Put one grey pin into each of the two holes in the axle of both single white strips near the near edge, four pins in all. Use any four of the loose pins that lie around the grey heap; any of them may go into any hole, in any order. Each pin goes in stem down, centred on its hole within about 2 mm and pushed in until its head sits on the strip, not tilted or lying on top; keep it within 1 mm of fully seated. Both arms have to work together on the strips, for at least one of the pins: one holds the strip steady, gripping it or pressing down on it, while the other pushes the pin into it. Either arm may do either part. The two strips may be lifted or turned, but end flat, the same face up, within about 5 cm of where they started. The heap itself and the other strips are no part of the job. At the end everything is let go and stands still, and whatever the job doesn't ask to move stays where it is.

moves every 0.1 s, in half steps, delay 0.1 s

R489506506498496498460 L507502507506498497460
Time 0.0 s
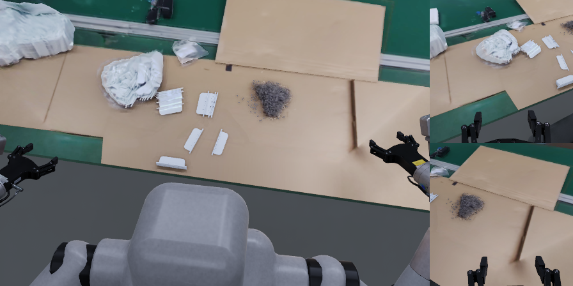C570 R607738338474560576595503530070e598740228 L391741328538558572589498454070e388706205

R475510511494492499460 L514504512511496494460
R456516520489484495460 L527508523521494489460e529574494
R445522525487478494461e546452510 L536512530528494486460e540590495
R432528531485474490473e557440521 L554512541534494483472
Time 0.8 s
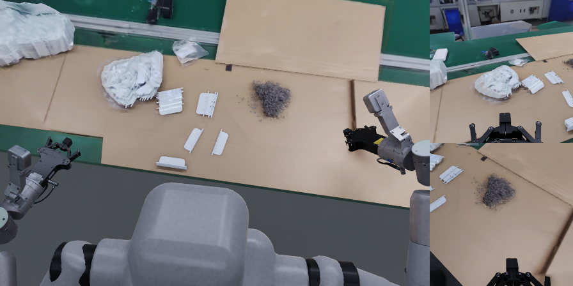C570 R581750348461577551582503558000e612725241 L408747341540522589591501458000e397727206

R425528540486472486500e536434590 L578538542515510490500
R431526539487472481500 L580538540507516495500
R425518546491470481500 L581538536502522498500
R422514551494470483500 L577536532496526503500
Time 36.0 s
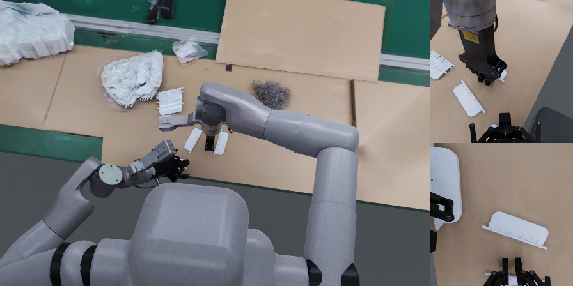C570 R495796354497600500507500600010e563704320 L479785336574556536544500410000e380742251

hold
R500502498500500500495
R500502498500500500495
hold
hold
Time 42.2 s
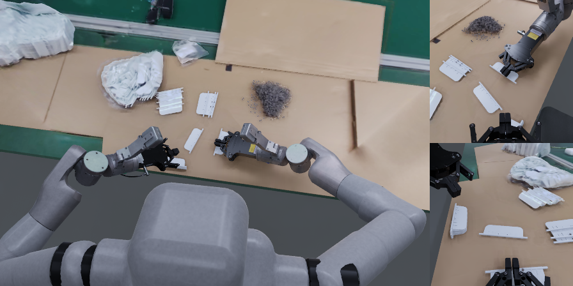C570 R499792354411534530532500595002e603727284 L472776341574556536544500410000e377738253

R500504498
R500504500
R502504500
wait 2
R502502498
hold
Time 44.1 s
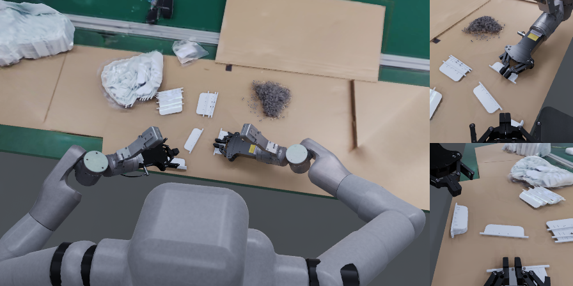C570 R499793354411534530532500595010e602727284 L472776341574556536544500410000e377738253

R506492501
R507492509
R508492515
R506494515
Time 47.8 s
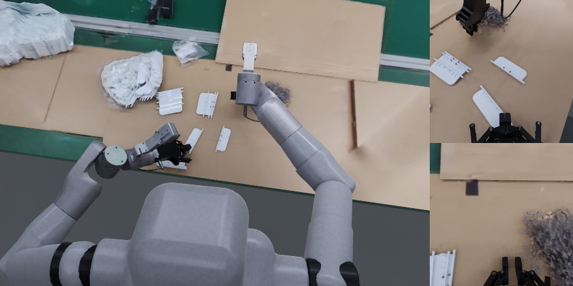C570 R523793394505593535599499488010e568733307 L480790350574556536544500410000e386748261

R497504510496506503500e494478517
R501492510
R497492506
R497494504
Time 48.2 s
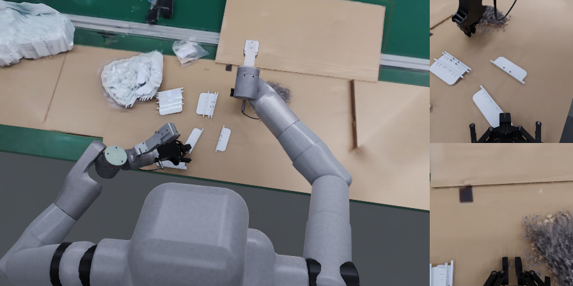C570 R523794394505594533599499485010e566730309 L480790350574556536544500410000e386748261

R497492504
R496494503
R498496502
hold
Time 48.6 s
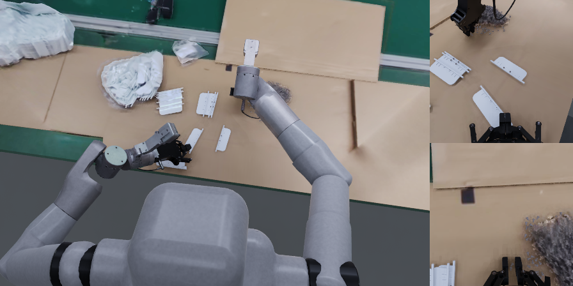C570 R522794395505594534599500485010e566730309 L480790350574556536544500410000e386748261

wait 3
R502502502
R504506501
R504508501
R504510499
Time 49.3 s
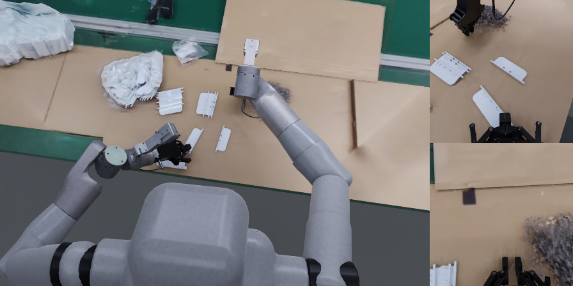C570 R522794395504594534599501485010e566730309 L480790350574556536544500410000e386748261

R502510498e509486507
R502508498e511482509
R510502503
R506502499
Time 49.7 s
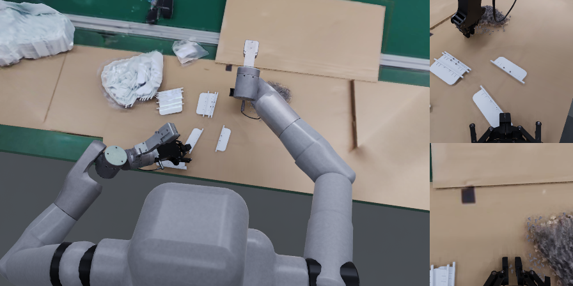C570 R523795395505594534599501485010e567728310 L480790350574556536544500410000e386748261

R502504498
R502504498
R502504498500500500495e507484507
R500504498500500500495e509480509
R504502501
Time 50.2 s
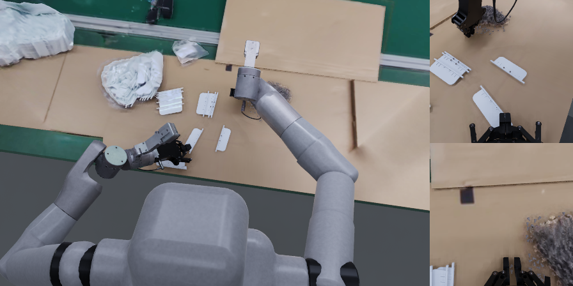C570 R522796395504594534599501485004e568727311 L480790350574556536544500410000e386748261

hold
R500504498
R497506496
R498502498e505480509
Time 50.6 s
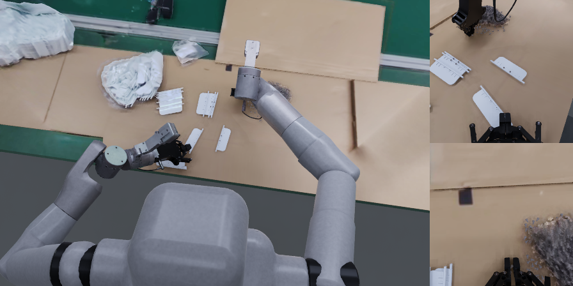C570 R523796395505594534599501485004e569725311 L480790350574556536544500410000e386748261

R500496500e508476511
R506496501
R504498501
hold
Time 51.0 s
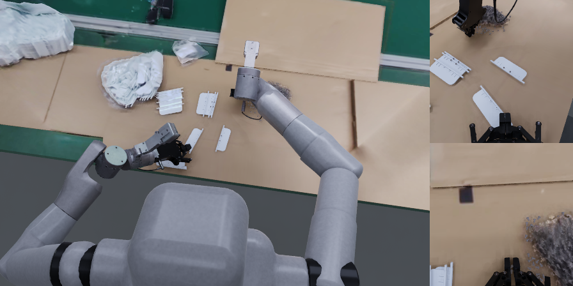C570 R523796395505594534599500485005e570723312 L480790350574556536544500410000e386748261

hold
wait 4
R500496500
R500494500
R502486502
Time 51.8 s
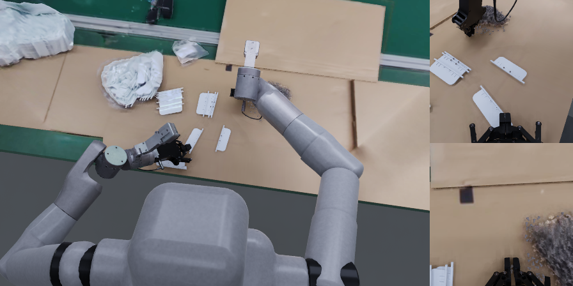C570 R523795395505594534599501485005e570722312 L480790350574556536544500410000e386748261

R502482502
R498484498500486500500e515478506
R495488495500472500500e525474503
R499490494502458498500
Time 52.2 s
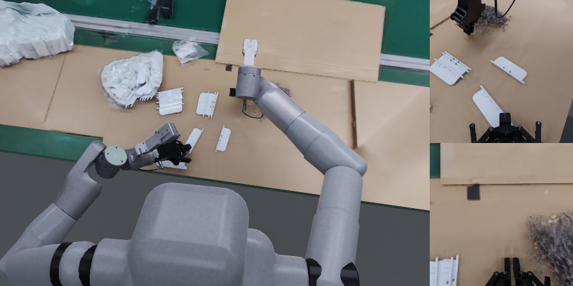C570 R521792394500594534600501495005e573720313 L480790350574556536544500410000e386748261

R497492490502446498500
R496496484500444498500
R498498486500446498500
R498498486502446498500
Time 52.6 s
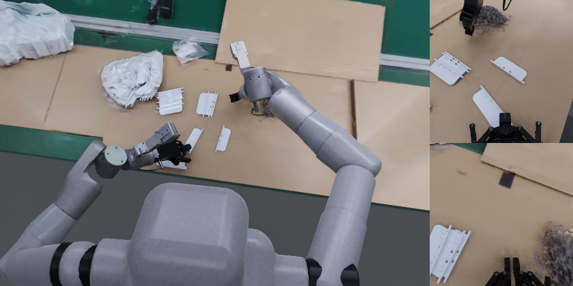C570 R519792391487594532593501537005e578715312 L480790350574556536544500410000e386748261

R498498484502444498500
R498498484500444498500
R500496488500446498500
R501496492502446498500
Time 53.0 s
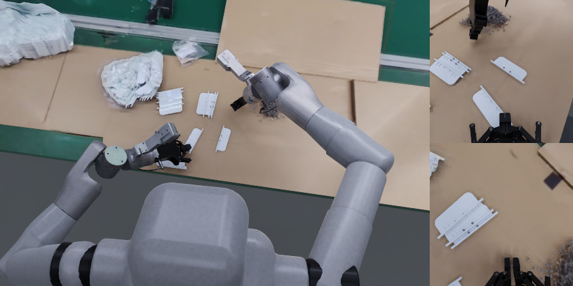C570 R516792386474594523569502572005e581707313 L480790350574556536544500410000e386748261

R503496492504444497500
R499498490502444498500
R498500488501444496500
R497500490502446498500
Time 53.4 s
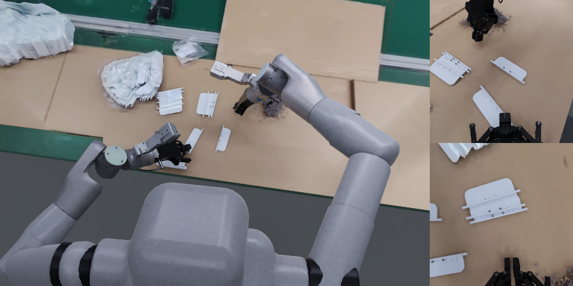C570 R516792383467594512538501592005e579699316 L480790350574556536544500410000e386748261

R494502489502448498500
R497506492502456498500
R495510493502464498500e479514507
R498510498502482498500e488516502
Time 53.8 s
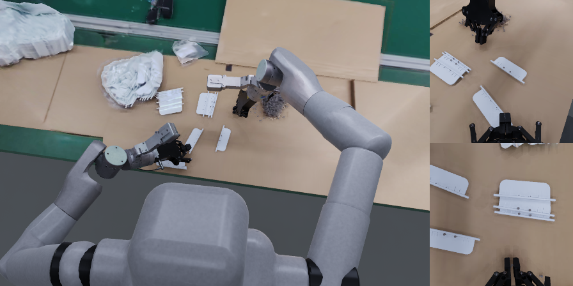C570 R516793381467594500499499600005e574697318 L480790350574556536544500410000e386748261

R494514497
R498512498
R498510498
R498506500
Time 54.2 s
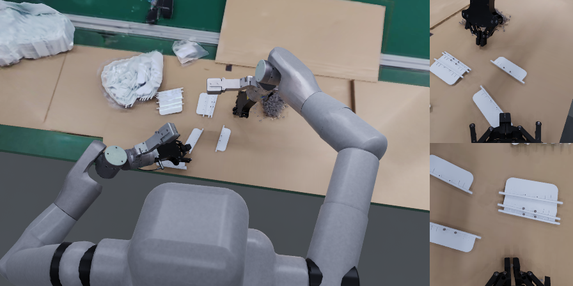C570 R515794380466594499498500600005e573699318 L480790350574556536544500410000e386748261

R498504500
hold
R498504498
R498504498
hold
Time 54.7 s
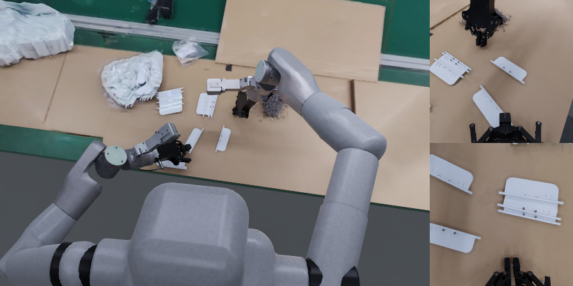C570 R515795380466594499498500600005e573699318 L480790350574556536544500410000e386748261

hold
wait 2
R500498500500500500507
R500496500500500500507
R500492502500500500505
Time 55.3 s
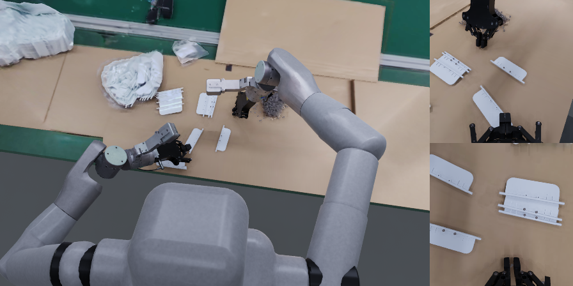C570 R515795380466594499498500600010e573699318 L480790350574556536544500410000e386748261

R500488502
R498486502499512496500
R498488502501524490500
R496492503498536482500
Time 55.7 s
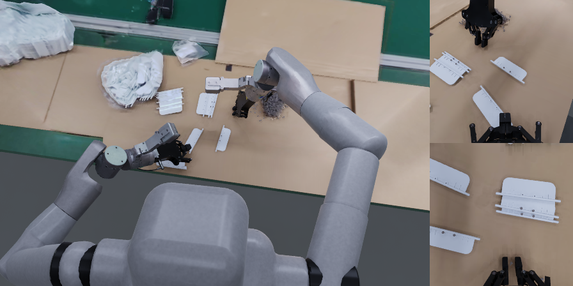C570 R515794381470595502507500600011e572698319 L480790350574556536544500410000e386748261

R496494503495544478500
R490496503495546478500
R488496502493546481500
R490502499492538483500
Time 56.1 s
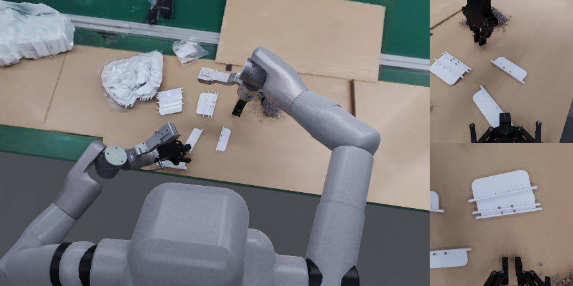C570 R516793382488599506542500591011e568699320 L480790350574556536544500410000e386748261

R492504499492532487500
R492504501495522491500
R494506499495516495500
R496504499498508498500
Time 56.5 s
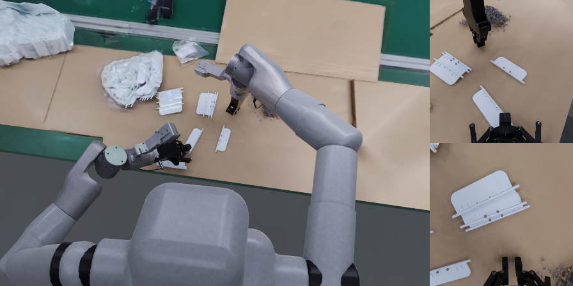C570 R515794382497600503558499582011e562701321 L480790350574556536544500410000e386748261

R496502499
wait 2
R498502500
R496504501
R496506499
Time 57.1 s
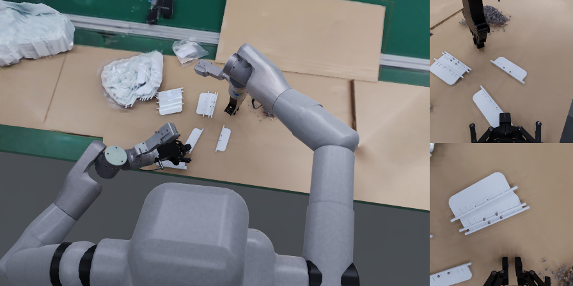C570 R514795382497600503558500581011e560702321 L480790350574556536544500410000e386748261

R498508498
R500508500e492490503
R500506500e490486503
R505500505
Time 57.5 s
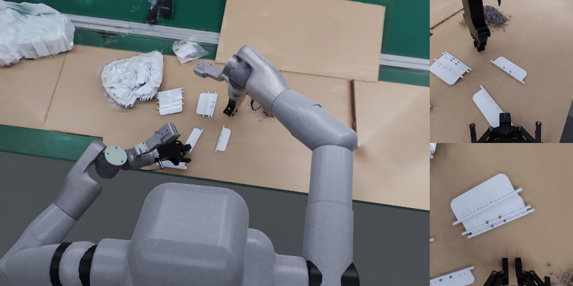C570 R513796381496600502559501581010e559702321 L480790350574556536544500410000e386748261

R504502503
R504502501
R504502501
R504502501
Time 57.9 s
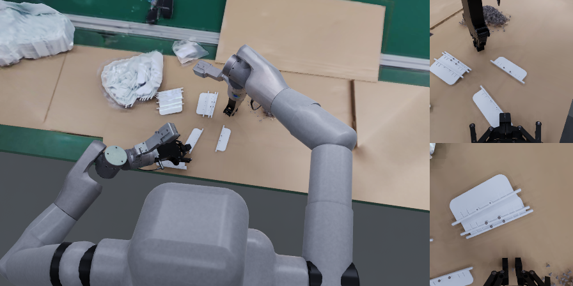C570 R514796382497600502558500581010e559701322 L480790350574556536544500410000e386748261

R504502501
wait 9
R504500499
R506500499
R506500499
R504502499
R504502499500500500495e492486503
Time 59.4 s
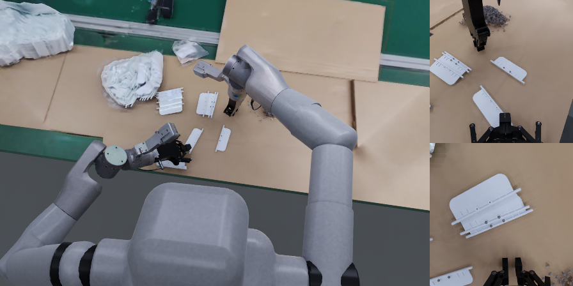C570 R514796381497600502558500581010e559700322 L480790350574556536544500410000e386748261

R504502499500500500495e492484503
R506500503
hold
R496502499
